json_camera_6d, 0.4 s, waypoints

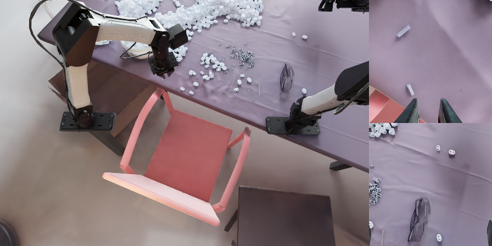R 469 -354 672, 2 -14 99, 100 2 -2, 98. L -78 -200 918, 4 34 94, 93 -36 9, 18. Camera 812, 0 -37 -93
{"right": {"position": [0.469, -0.354, 0.672], "rotation": [0.017, -0.990, -0.142, 1.000, 0.020, -0.022], "gripper": 0.098}, "left": {"position": [-0.078, -0.200, 0.918], "rotation": [-0.369, -0.868, 0.333, 0.929, -0.358, 0.094], "gripper": 0.018}}

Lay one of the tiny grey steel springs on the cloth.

{"right": {"position": [0.469, -0.354, 0.672], "rotation": [0.017, -0.990, -0.143, 1.000, 0.020, -0.022], "gripper": 0.098}, "left": {"position": [-0.087, -0.197, 0.920], "rotation": [-0.554, -0.773, 0.308, 0.832, -0.529, 0.169], "gripper": 0.017}}
